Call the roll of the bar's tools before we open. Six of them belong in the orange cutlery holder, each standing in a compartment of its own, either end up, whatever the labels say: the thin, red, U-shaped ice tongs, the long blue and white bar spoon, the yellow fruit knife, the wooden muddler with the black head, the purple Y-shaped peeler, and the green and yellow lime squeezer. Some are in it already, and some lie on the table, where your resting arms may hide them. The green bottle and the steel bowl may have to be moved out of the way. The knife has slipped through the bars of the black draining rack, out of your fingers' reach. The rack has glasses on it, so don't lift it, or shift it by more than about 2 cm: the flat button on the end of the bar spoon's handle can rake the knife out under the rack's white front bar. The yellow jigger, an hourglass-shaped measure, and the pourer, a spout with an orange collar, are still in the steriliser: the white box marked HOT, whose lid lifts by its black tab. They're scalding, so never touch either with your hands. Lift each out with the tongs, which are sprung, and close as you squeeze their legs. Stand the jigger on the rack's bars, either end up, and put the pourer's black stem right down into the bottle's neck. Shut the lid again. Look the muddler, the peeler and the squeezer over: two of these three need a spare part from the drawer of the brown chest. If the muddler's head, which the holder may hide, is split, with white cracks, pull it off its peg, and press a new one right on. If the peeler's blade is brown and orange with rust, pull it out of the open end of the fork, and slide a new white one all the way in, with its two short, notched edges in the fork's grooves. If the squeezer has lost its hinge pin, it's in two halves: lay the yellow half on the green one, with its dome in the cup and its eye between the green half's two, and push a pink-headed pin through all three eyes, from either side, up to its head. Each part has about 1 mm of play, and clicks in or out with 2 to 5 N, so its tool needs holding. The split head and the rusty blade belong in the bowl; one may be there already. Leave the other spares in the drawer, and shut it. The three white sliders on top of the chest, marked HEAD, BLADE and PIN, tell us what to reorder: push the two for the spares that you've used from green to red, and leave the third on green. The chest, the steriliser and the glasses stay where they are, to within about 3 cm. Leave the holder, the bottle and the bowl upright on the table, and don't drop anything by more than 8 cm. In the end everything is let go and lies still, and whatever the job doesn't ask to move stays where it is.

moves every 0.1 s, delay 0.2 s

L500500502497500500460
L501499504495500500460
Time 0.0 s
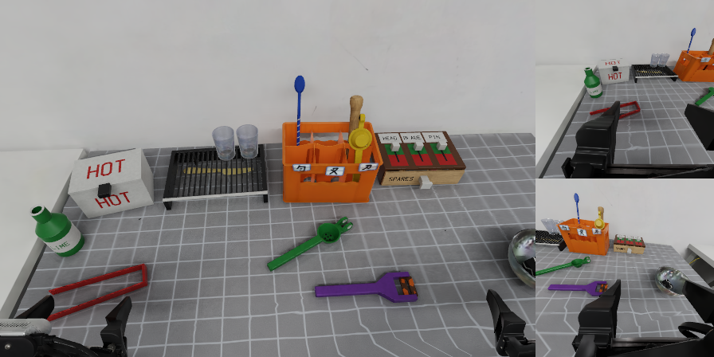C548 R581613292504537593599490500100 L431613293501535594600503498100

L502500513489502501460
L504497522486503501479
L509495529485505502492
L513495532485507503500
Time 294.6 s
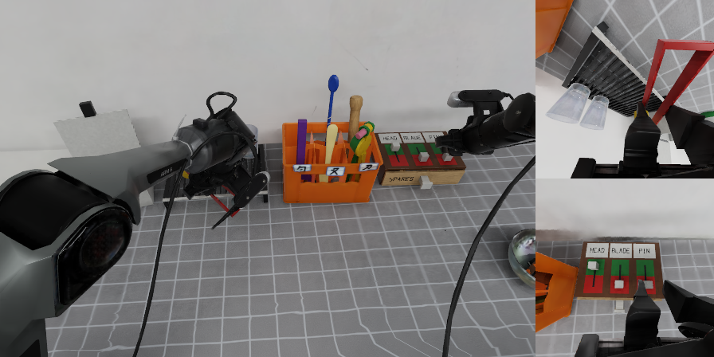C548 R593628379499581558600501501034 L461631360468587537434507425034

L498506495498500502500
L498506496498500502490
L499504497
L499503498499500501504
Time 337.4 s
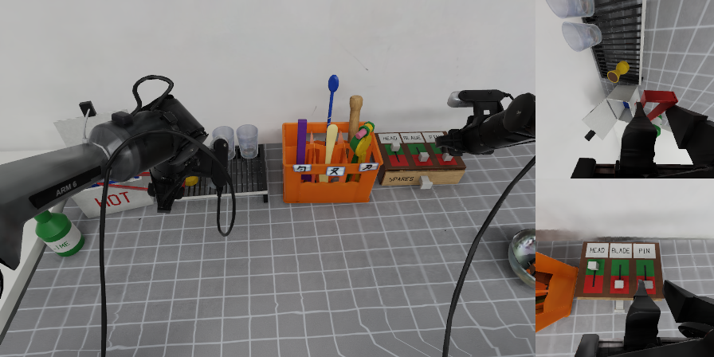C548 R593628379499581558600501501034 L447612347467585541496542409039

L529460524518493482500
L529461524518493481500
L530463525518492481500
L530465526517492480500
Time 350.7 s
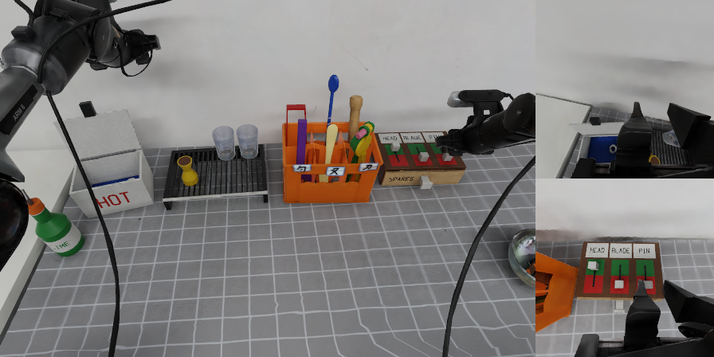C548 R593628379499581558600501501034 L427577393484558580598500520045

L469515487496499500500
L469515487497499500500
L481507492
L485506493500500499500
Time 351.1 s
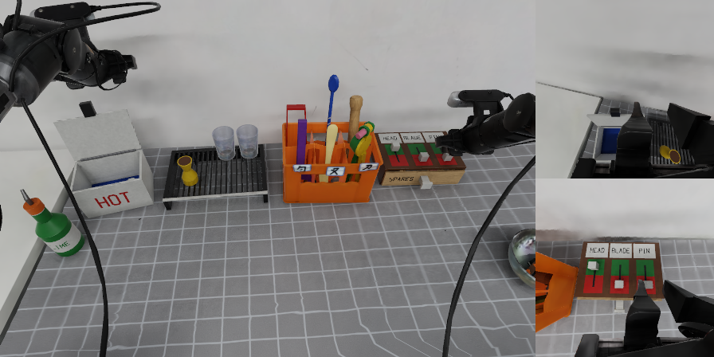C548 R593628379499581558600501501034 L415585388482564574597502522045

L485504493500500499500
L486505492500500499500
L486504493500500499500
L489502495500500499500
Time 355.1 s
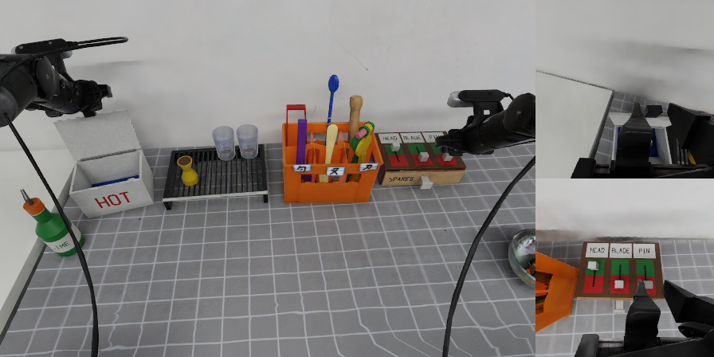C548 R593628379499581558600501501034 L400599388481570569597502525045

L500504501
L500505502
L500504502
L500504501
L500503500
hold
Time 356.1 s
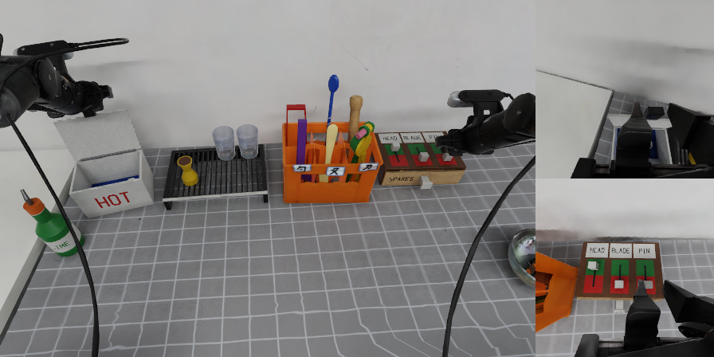C548 R593628379499581558600501501034 L400600388481570569597502526038

hold
hold
hold
L500501500500500501506
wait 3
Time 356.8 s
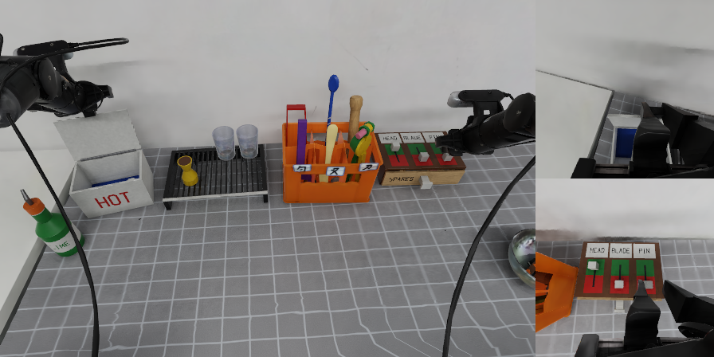C548 R593628379499581558600501501034 L400600389481569569597501526022

hold
L503501493497500500500
L506501486495501499500
L508502475493501499500
L510504465490501498500
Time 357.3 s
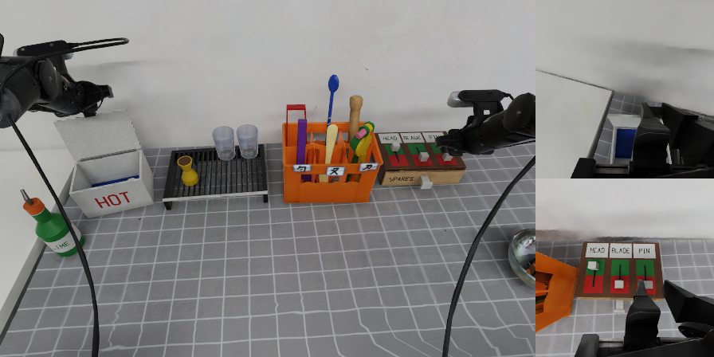C548 R593628379499581558600501501034 L400600388480569569596501526022

L511508459487500498500
L511511458486499498500
L511516458485498500500
L511520458484497501500
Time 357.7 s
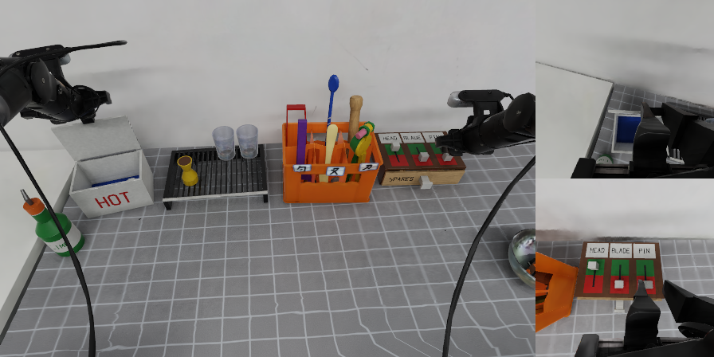C548 R593628379499581558600501501034 L402600380481573565596501527022

L510525460483496503500
L510528461483496503500
L509533462482496504500
L509538463481497504500
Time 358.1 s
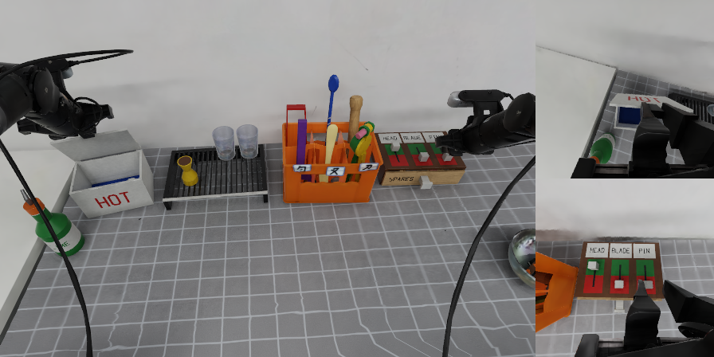C548 R593628379499581558600501501034 L404603370478579557595505530023

L508543465481497504500
L507547466480498503500
L506541472482499502500
L505544475482499500500
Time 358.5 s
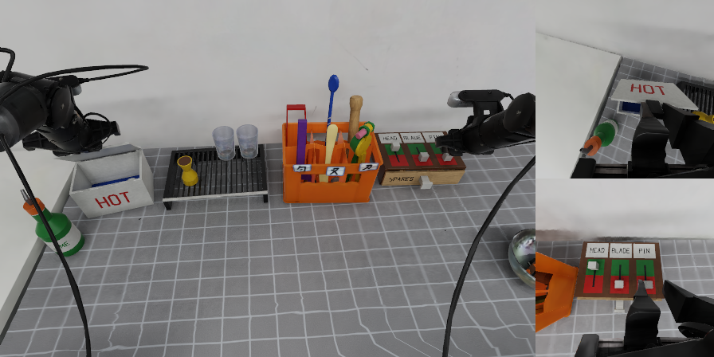C548 R593628379499581558600501501034 L406608363473583549593511534024

L504548476482500499500
L504550475481500499500
L504553476481500499500
L503552479482500498500
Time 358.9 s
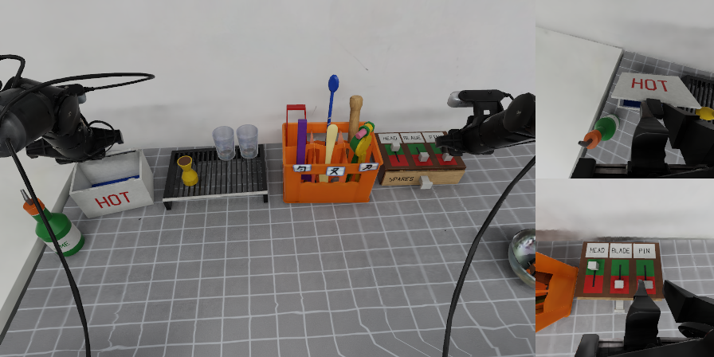C548 R593628379499581558600501501034 L407611360471584545593513534024

L502549481483500498500
L502543486485501499500
L500535489488501499500
L500528492491501500500
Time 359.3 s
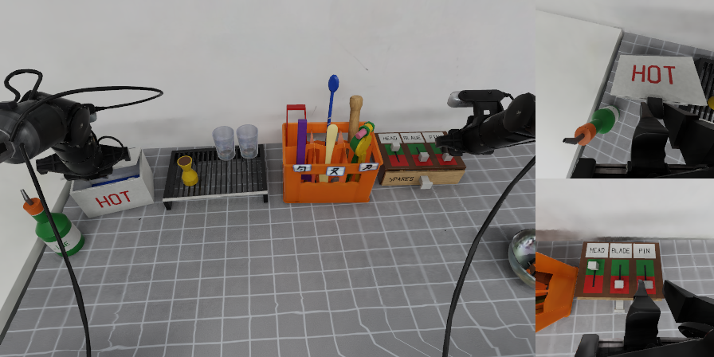C548 R593628379499581558600501501034 L408620355473590535593516533024

L499524493492501500500
L499522494493501500500
L499519494493501500500
L498516494494500500500
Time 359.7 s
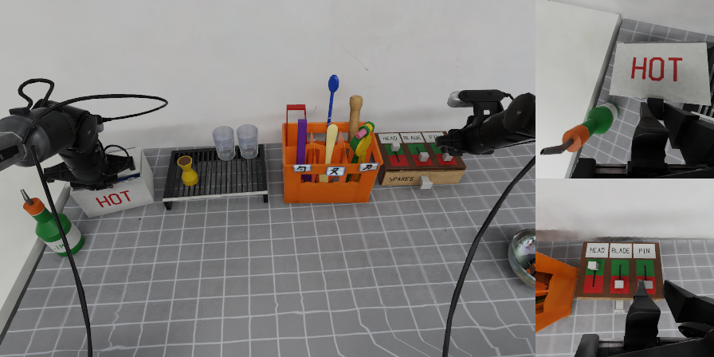C548 R593628379499581558600501501034 L408626354473592530593517532024

L498512495495500500500
L498510495496500500500
L498508495496500500500
L498507495497500500500
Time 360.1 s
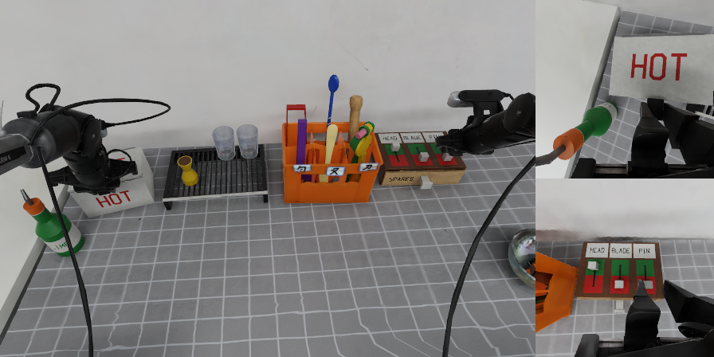C548 R593628379499581558600501501034 L409628354474592528593517531024

L498505495497500500500
L498504496
L498503496
L499501497
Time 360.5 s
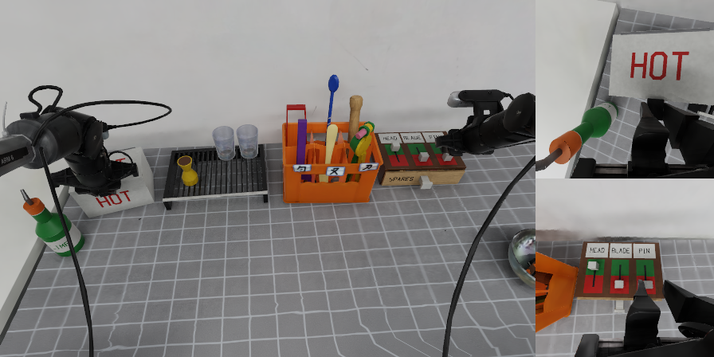C548 R593628379499581558600501501034 L409630354474593527594518530024

L499501498
L499501498
L499501498
L499501498
L499501498
L499501498
L499501498
L499501498
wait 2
L499500498499500500519
L499500498499500500519
L501499501501500500510
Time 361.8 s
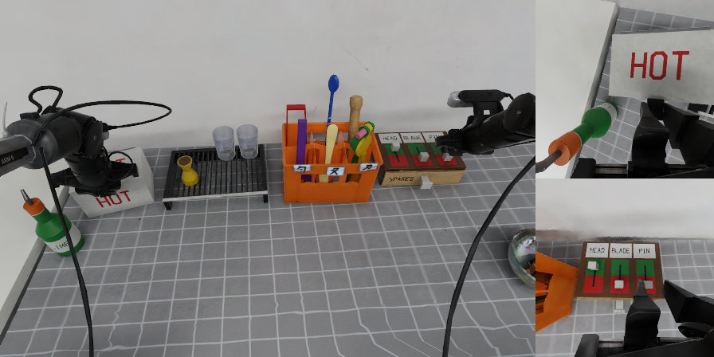C548 R593628379499581558600501501034 L408630353474593526594518530027

L506494508504502500500
L505492509505502500500
L504493509505502500500
L503493508504501500500
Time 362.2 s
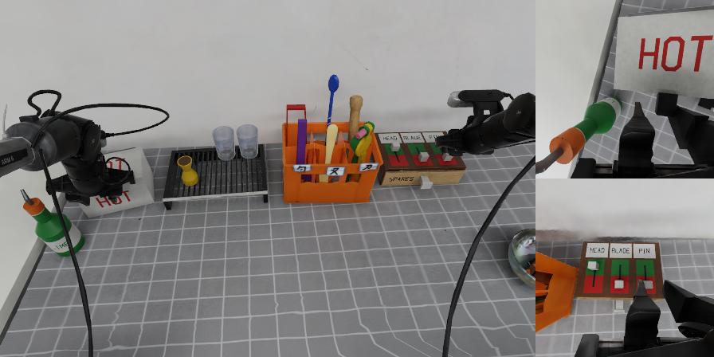C548 R593628379499581558600501501034 L407632350473594521593520530041

L503494506503501500500
L502496504
L501496503
L501497502
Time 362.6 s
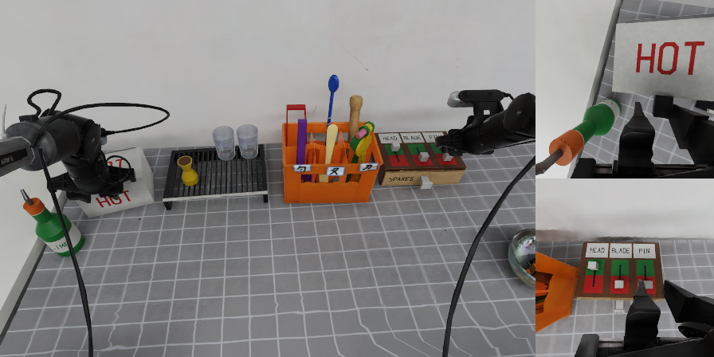C548 R593628379499581558600501501034 L407631352474594523593519530041

L500498502
hold
hold
hold
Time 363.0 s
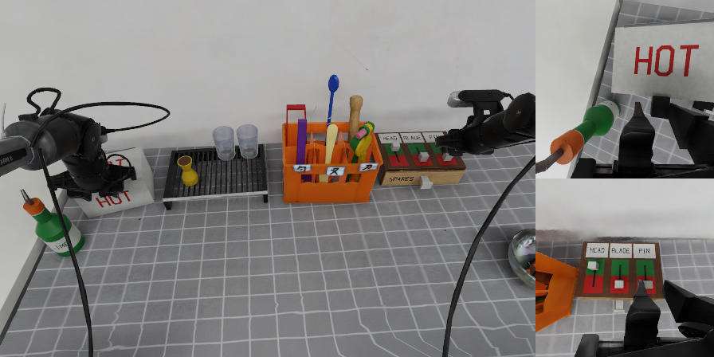C548 R593628379499581558600501501034 L408631352474593525594519530041

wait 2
R498494497 L502494498
R496488494501500500500 L505486496
R492474485502500500500 L508470492
R488463477503499500500 L510456489
R486456469503499500500 L511449484501501499500
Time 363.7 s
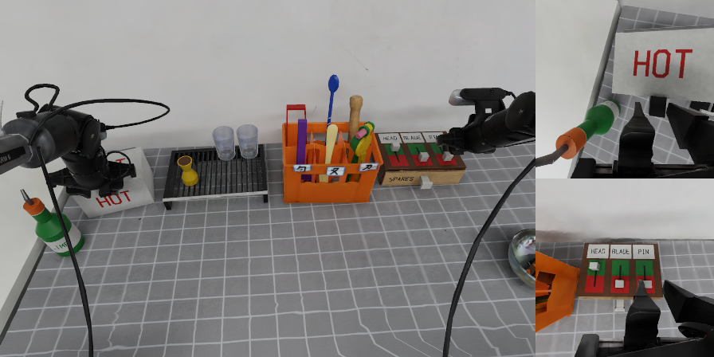C548 R593625378499581559600501500034 L408628353473593526594519530041

R485454465503499500500 L512447480503503498500
R485456460503499500540 L513450473508505497500
R485459457503500500540 L513452468512507497500
R486463453503500500540 L514458462515509497500
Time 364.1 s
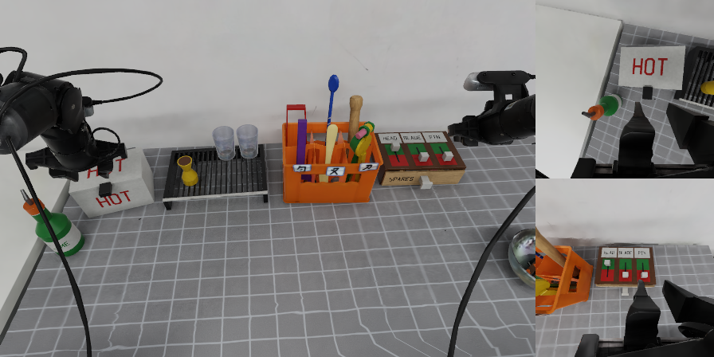C548 R590609369499577563600501500042 L411610349474592531594517530041

R486465451503500500532 L515463461517510497500
R488472454503500500518 L514472464517509497500
R490478457503500500506 L512478467516508498500
R492483462 L509483472514506499500
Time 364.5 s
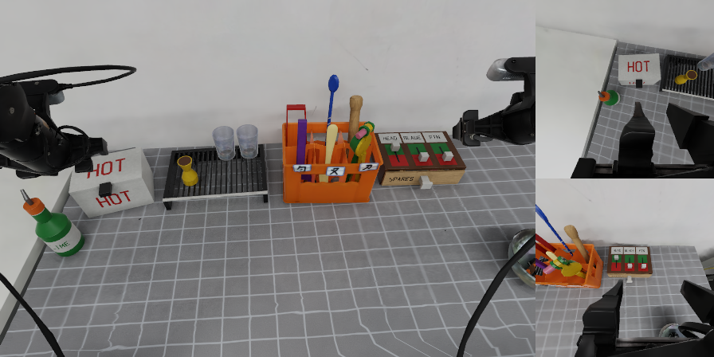C548 R585595354499574568600501500097 L416594337481585549597509523041

R493486462502500500500 L508487474513505499540
R493488460502500500500 L508489474513505499540
R493490461502500500500 L508490475512505500540
R494493465502500500500 L506494482509503500523
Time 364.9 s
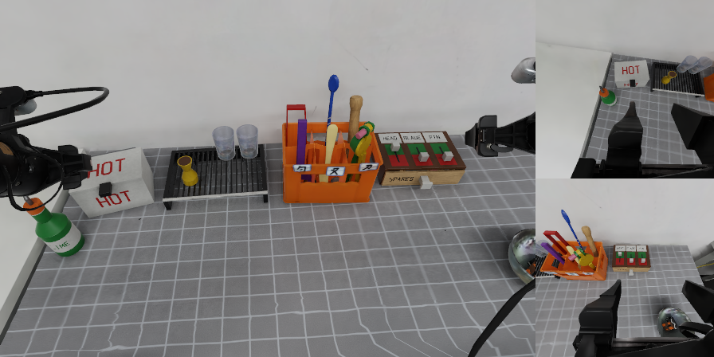C548 R583587341500570571600501500099 L419587327486575564598504517066

R496496470 L504498489506502500510
R497499475501500500500 L503501494504501500500
R497500479 L502502495
R498501483 L502502496502501499500
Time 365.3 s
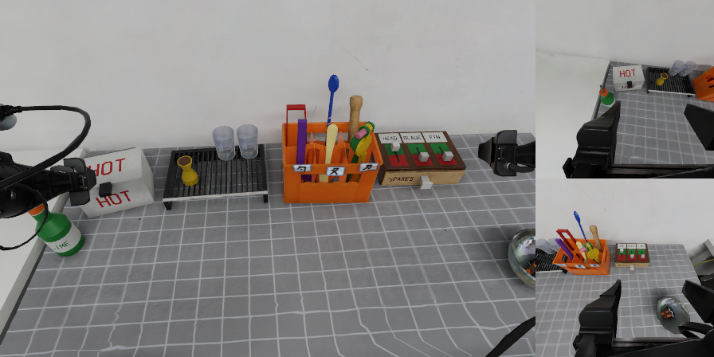C548 R581583330500567574600501500099 L421583321488568572599502514099

R498501486500500500500 L501502497
R498502488 L501503498
R499502489 L501503499
R499502489 L500503500
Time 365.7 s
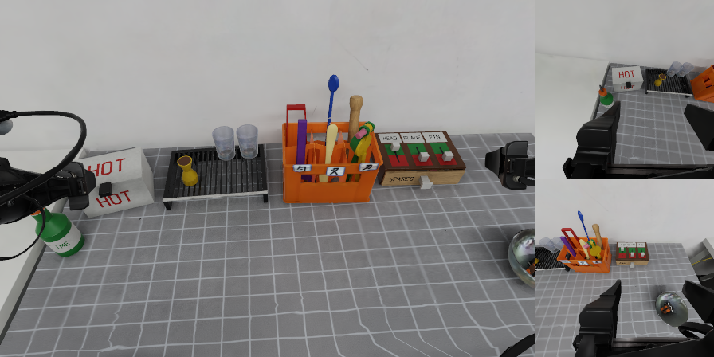C548 R580583325500566575600501500099 L421583320489566574599502513099

R499502489499500500500 L500503500
R499503491 L500503500
R499503494 L500503500
R500504496 L500502500
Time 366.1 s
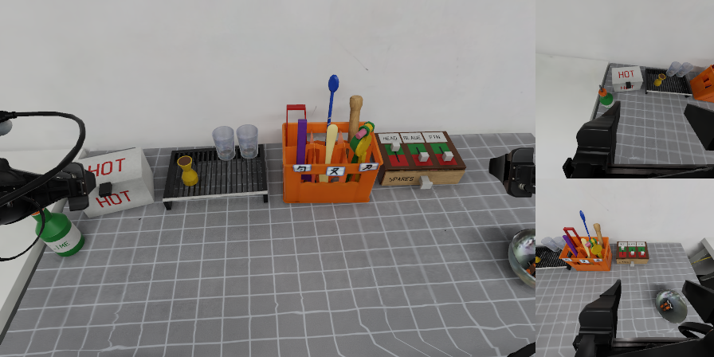C548 R580582322500565576600501500099 L421583320489566574599501513099

R500504498
R500503498
R499503498
R499503498
R500503499
R500502499
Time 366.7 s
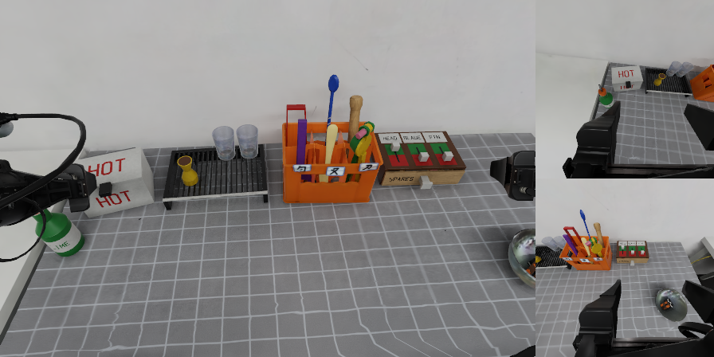C548 R580582321500566575600501499099 L421584320489566574599501513099

hold
hold
hold
hold
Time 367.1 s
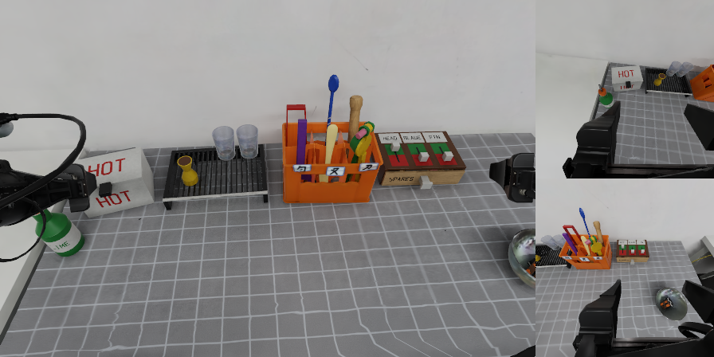C548 R580583321500566575600501499099 L421584320489566574599501513099

hold
hold
hold
hold
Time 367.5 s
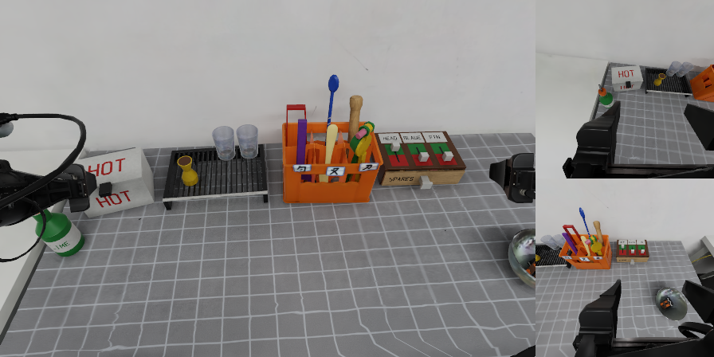C548 R580583321500566575600501499099 L421584320489566574599501513099

hold
hold
hold
hold
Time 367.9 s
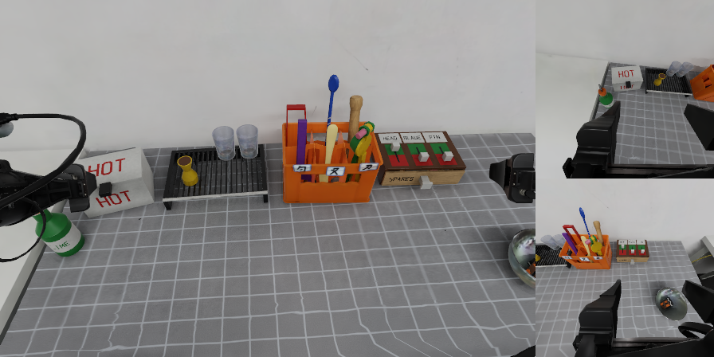C548 R580583321500566575600501500099 L421584320489566574599501513099

hold
hold
hold
hold
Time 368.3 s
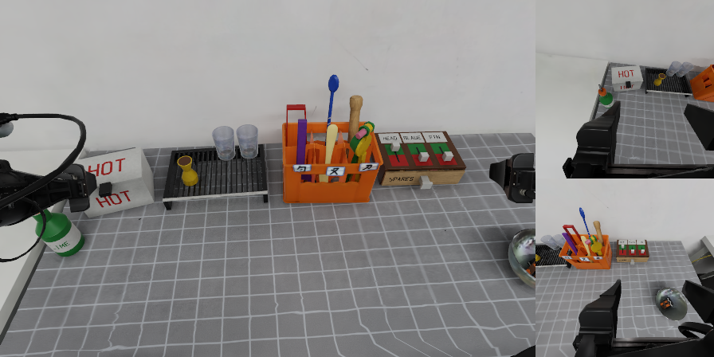C548 R580583321500566575600501500099 L421584320489566574599501513099

done
